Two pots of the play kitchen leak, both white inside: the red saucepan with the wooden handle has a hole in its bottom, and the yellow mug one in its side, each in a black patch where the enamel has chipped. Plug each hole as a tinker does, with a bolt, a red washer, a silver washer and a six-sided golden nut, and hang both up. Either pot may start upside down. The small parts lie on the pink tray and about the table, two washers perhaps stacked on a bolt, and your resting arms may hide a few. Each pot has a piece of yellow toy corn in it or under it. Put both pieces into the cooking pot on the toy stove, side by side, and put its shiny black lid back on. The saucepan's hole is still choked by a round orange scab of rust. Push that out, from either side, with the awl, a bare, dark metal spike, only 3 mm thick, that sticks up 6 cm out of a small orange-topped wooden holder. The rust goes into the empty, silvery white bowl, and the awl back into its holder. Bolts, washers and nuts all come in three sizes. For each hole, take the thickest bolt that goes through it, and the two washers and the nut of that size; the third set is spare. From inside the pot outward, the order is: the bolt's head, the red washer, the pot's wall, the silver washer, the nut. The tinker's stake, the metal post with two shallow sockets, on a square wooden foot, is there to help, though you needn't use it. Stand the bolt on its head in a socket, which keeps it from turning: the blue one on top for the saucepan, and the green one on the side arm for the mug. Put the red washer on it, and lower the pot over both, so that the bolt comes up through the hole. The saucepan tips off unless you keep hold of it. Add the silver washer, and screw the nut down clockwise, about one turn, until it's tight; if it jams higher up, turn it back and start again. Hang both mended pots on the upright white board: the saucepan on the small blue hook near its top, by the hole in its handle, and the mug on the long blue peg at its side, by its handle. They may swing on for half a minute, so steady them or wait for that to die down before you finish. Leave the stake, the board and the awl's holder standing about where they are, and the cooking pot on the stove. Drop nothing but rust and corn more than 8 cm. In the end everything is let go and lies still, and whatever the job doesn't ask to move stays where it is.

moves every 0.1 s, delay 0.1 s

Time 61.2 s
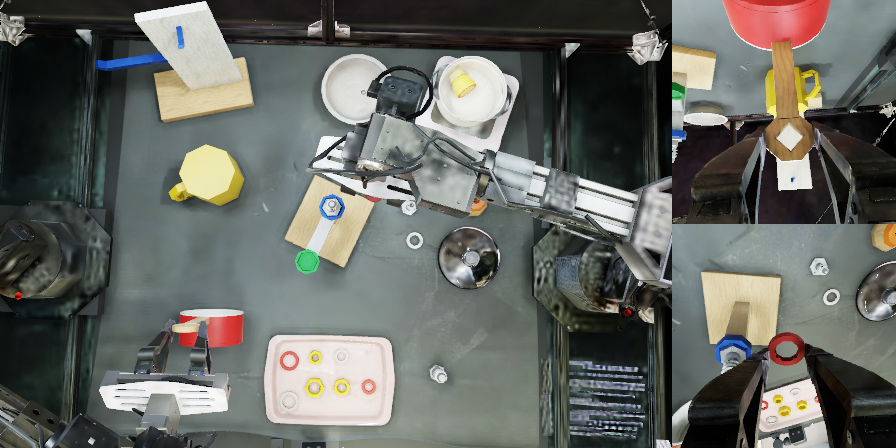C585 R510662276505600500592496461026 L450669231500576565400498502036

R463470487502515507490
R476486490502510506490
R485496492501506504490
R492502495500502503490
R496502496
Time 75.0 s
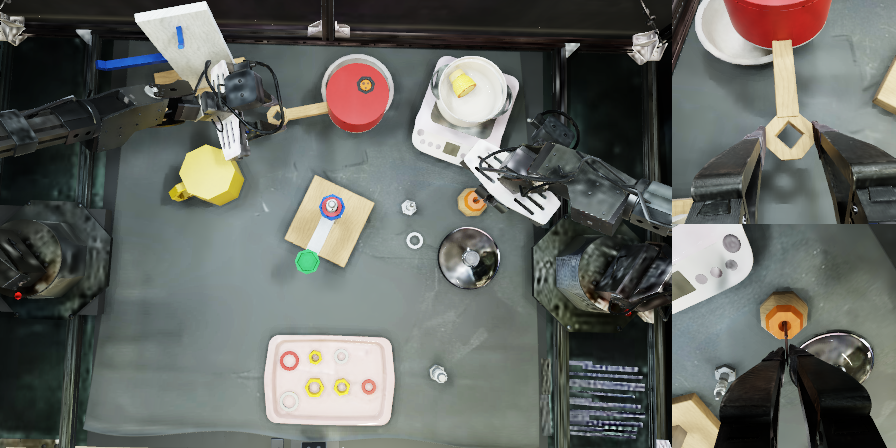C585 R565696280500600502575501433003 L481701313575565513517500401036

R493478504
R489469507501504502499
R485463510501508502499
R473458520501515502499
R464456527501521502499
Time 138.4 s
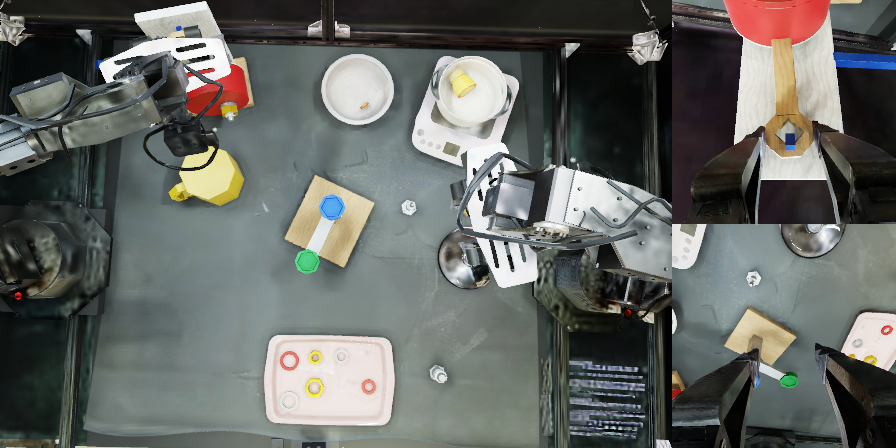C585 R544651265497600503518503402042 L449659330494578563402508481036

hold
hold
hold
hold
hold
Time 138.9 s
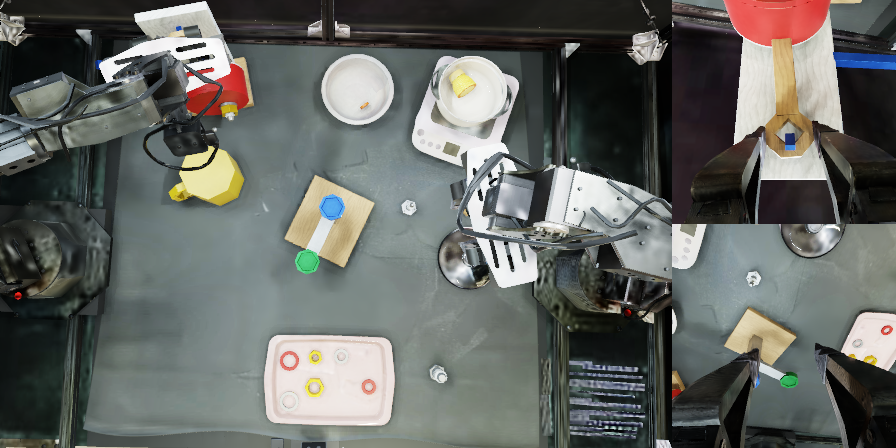C585 R544651265497600503518503402042 L449659330492577563402505481036

hold
hold
L499500500500500504490
L499499500500500507490
L500500499500500509490
L499500500501500509490
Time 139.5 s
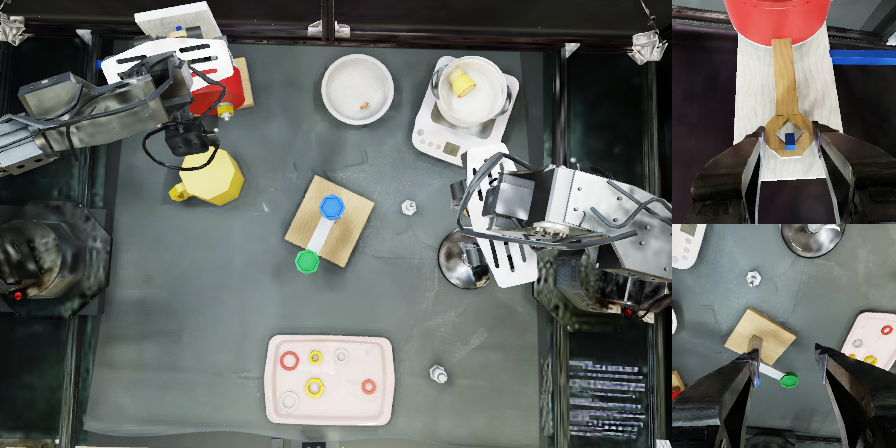C585 R544651265497600503518503402042 L448659330487576563402498481036

L500500500501500506490
hold
hold
hold
L501500499500501500521
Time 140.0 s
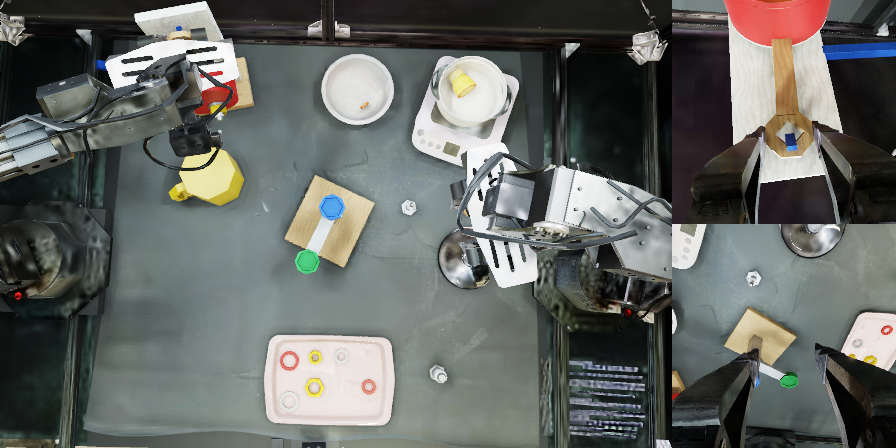C585 R544651265497600503518503402042 L448659330483575564402494481036

L500499500500501500521
L500499500500500500518
hold
hold
hold
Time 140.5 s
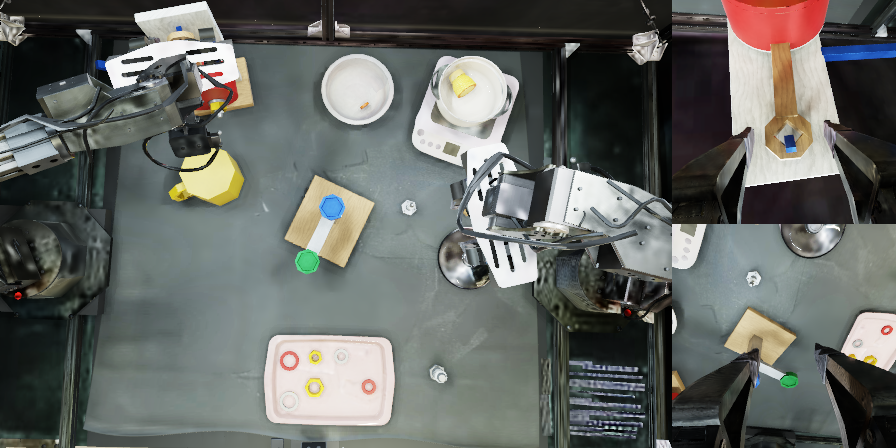C585 R544651265497600503518503402042 L448659330482575563402493481056

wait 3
L502495498
L502492494
L503484487
L505477481
L501477474499497493486
L496480471498493488486
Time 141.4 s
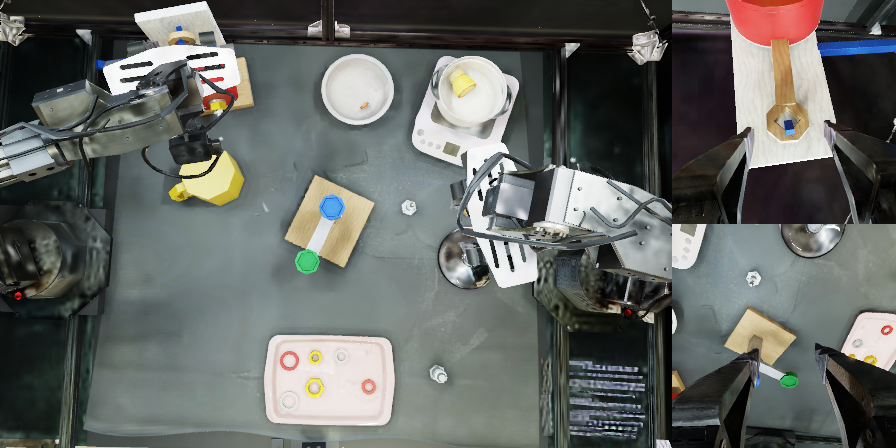C585 R544651265497600503518503402042 L449653324482576563402494480050

L488492469495487479492
L481505469493483474500
L476518468491479471500
L474526467489477470500
L474530467487475470500
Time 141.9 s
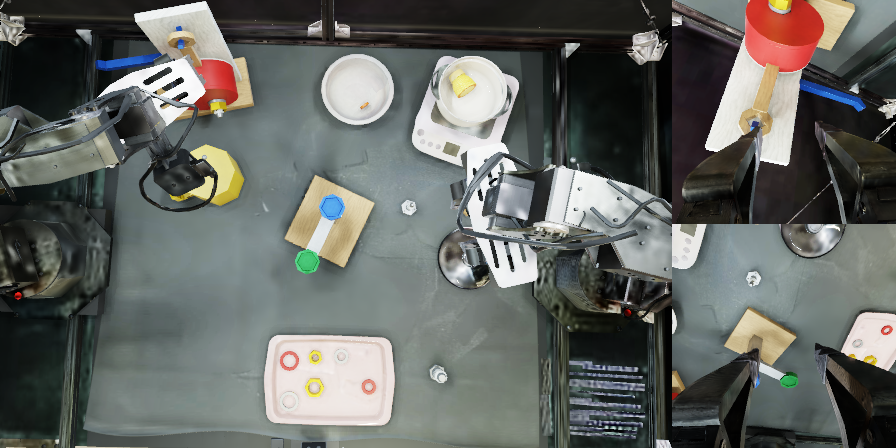C585 R544651265497600503518503402042 L442655310499585553416528453043

L473530468486473470500
L475532467485472471500
L476533467484471473500
L479534467483471474500
L480534468482471474500
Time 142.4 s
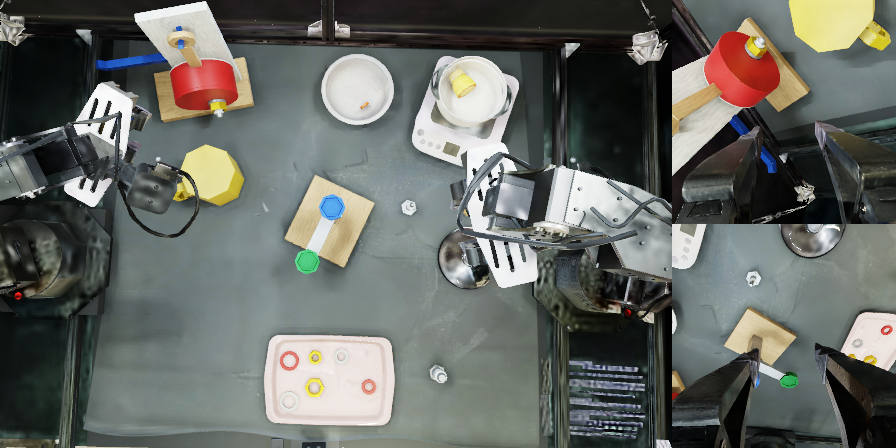C585 R544651265497600503518503402042 L432667295520590538463543417043

L482535468481470475500
L484535469480470476500
L486535470479471478500
L488534472479471478500
L493534478481474482500
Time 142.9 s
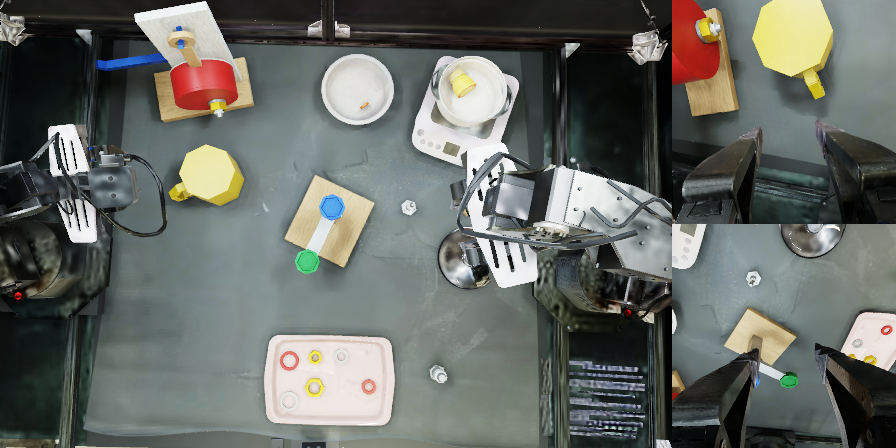C585 R544651265497600503518503402042 L426679281541588526519519404043

L497534483483478486500
L503530491488485491500
L505527496492490495500
L505522499495495498500
L504518500497498500500
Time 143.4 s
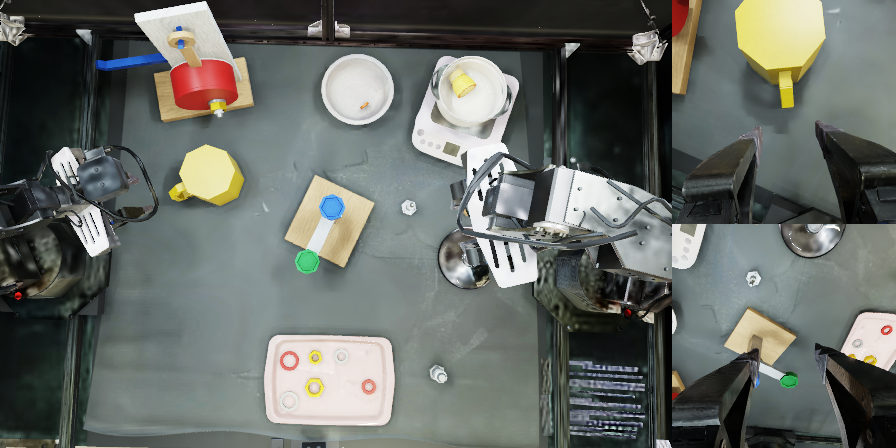C585 R544651265497600503518503402042 L428689277550584522540500409043

L501513500
L498511500498498502500
L497509500498498502500
L497508499498499502500
L497508499
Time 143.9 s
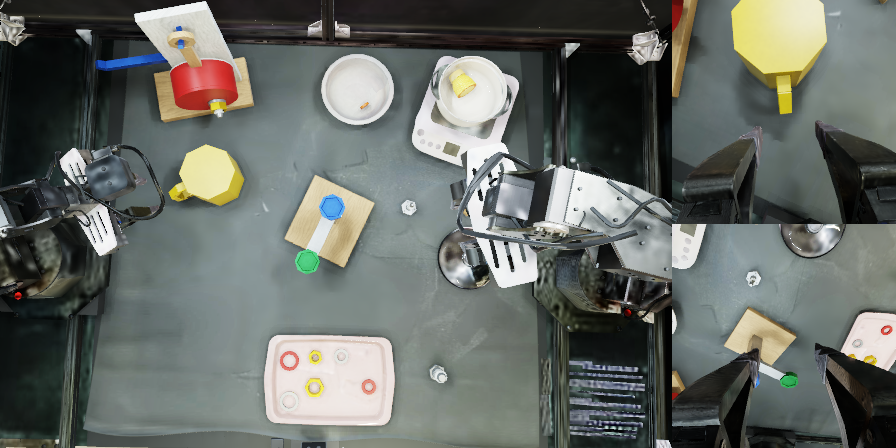C585 R544651265497600503518503402042 L429690277550584522541499409043

L497508499498499502500
L498506499
L498504500
hold
hold
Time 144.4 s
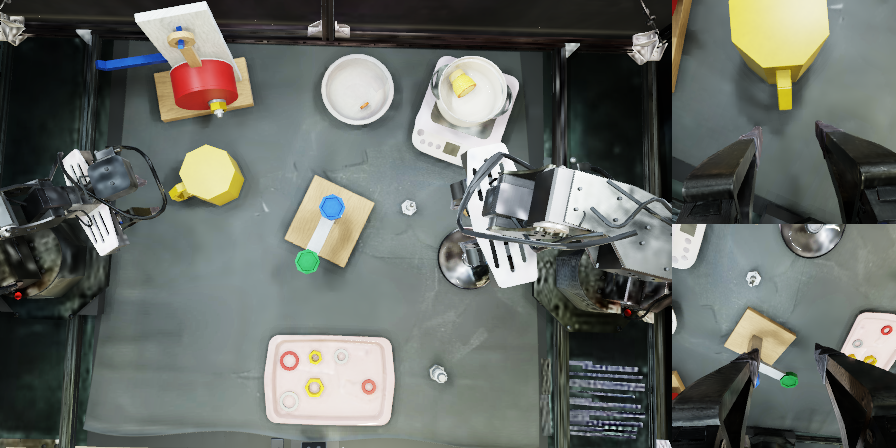C585 R544651265497600503518503402042 L428692277548585521542499409043

hold
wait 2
L503503501
L504506502501499500500
L509511503
L512516504501499500500
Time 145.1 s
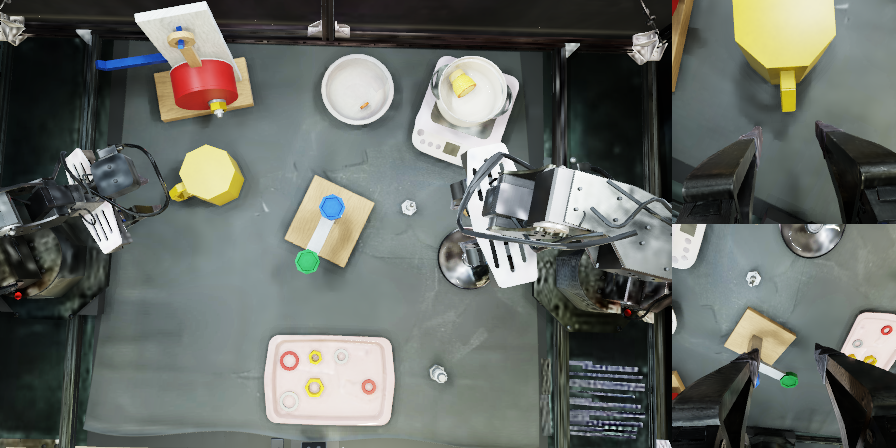C585 R544651265497600503518503402042 L429694278548585522544499410043

L514519504
L514520504
L511517503
L509513501
L506508500
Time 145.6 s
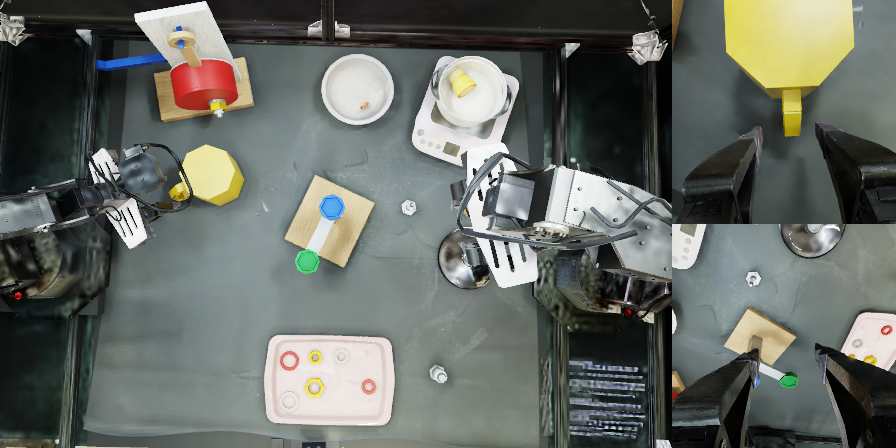C585 R544651265497600503518503402042 L434702280547585523544500410043

L504505499
L503501499
L501500498
L502499498500501500460
L501499498499501500460
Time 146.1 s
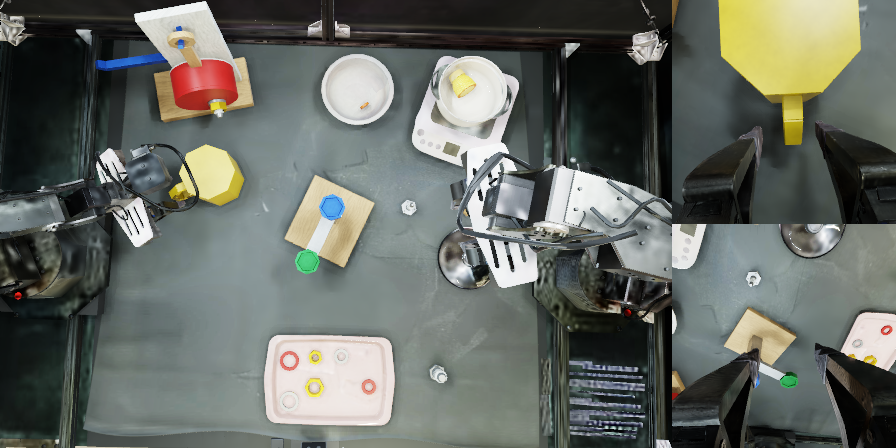C585 R544651265497600503518503402042 L435704281547585523544500410028

L501499498500500499473
L502499499500500499488
L502498500500501499488
L500499500500501500488
hold
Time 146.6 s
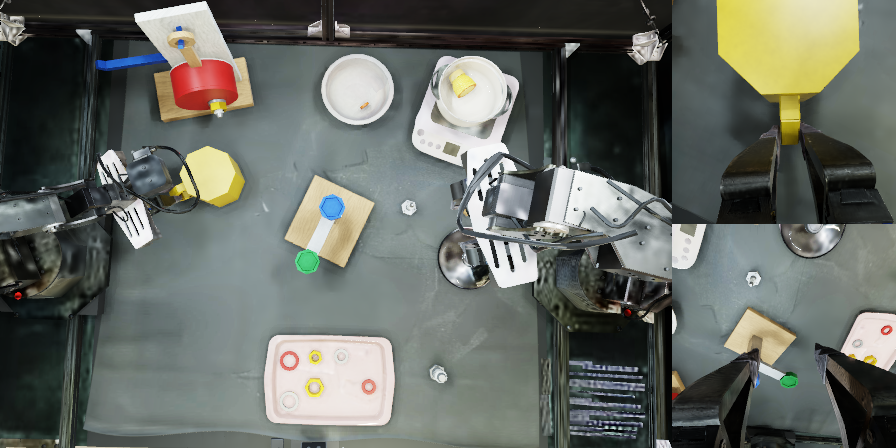C585 R544651265497600503518503402042 L435704280547585522543499410013

hold
hold
hold
L500497501
L501494501
L502484502
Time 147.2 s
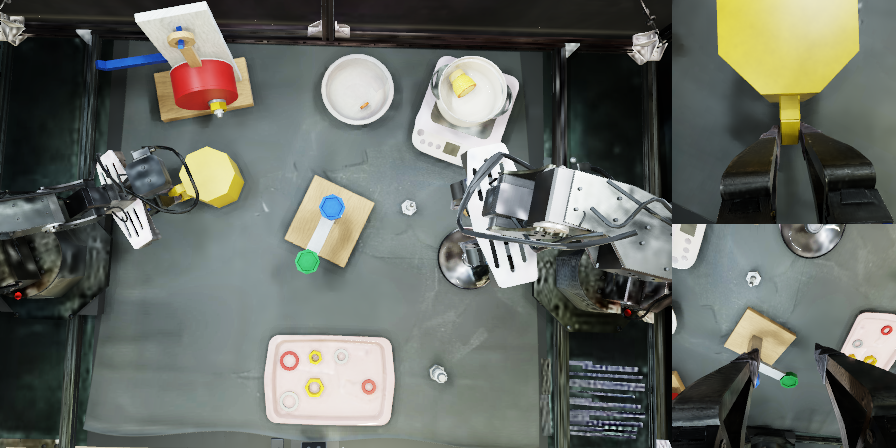C585 R544651265497600503518503402042 L435704279547586522544499410013

L503475503
L503468502
L503465502
L503470502
L502477501
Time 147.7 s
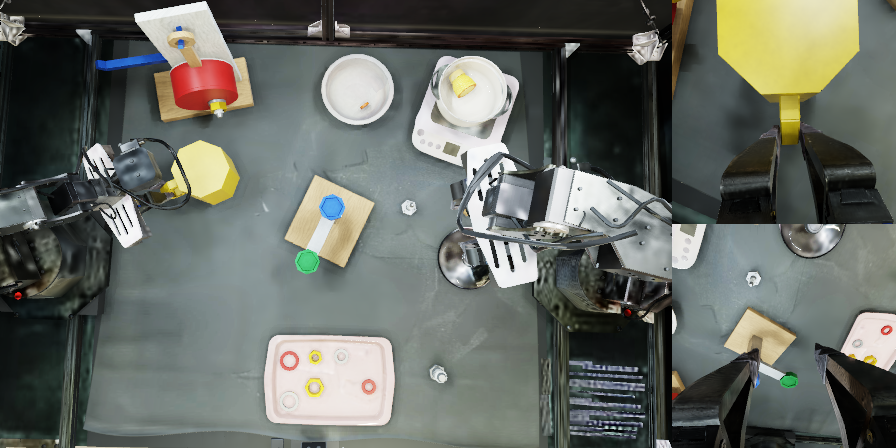C585 R544651265497600503518503402042 L435693280547586522544499410013

L503486500
L503492501
L504495500
L504495501
L505495501
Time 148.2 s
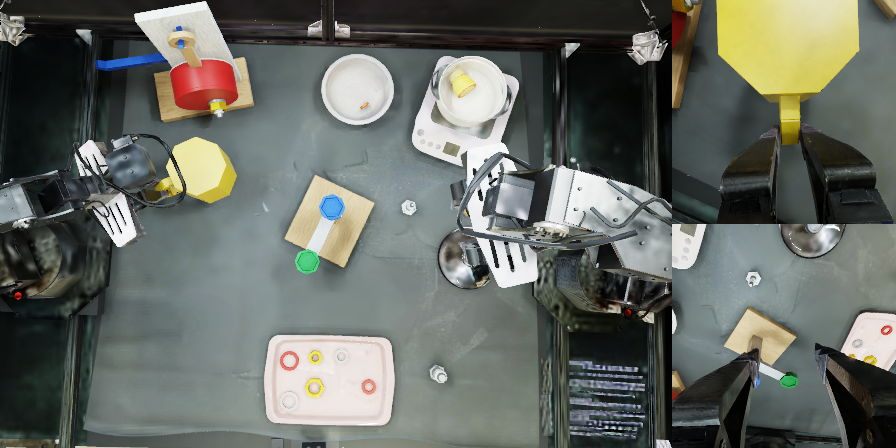C585 R544651265497600503518503402042 L434690280546586522544499410013

L504495501
L503497500
L502498500
L501499500
hold
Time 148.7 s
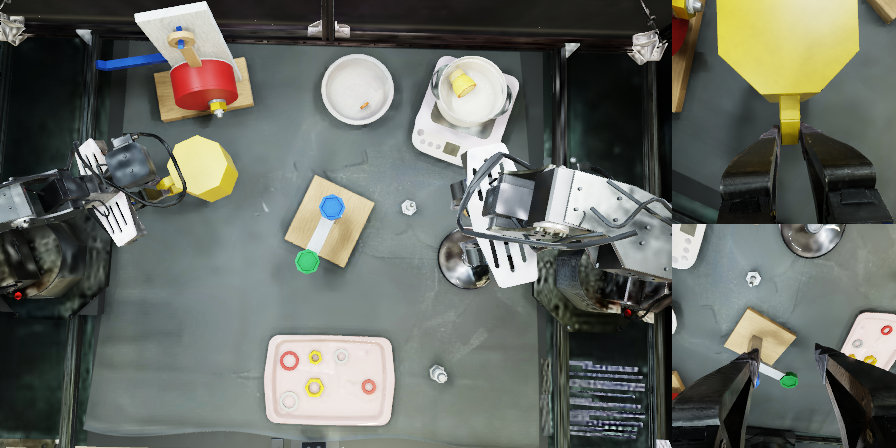C585 R544651265497600503518503402042 L435689280547585522544499410014

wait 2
L500500499501500500490
L501500497502501501490
L501500492504502502490
L501500489506504503490
L502500486509506504490
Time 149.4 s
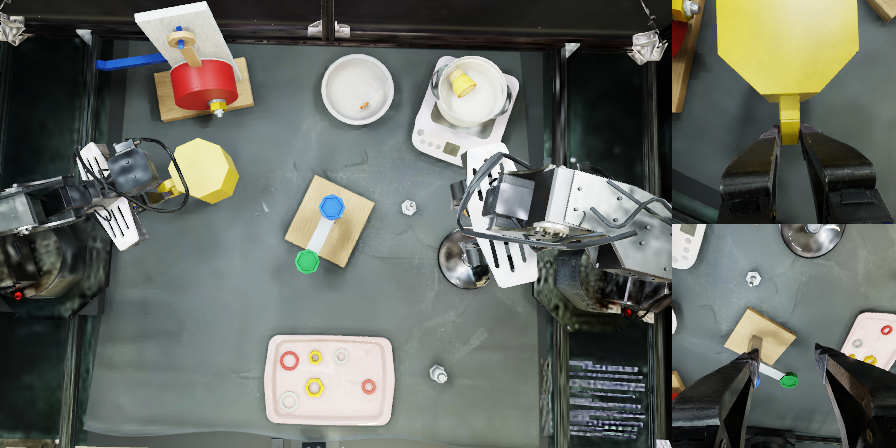C585 R544651265497600503518503402042 L436689278546585525542503409014

L502500484511507504490
L505497482515508504490
L506496481517509504490
L510492479521511503490
L513489480523511502490
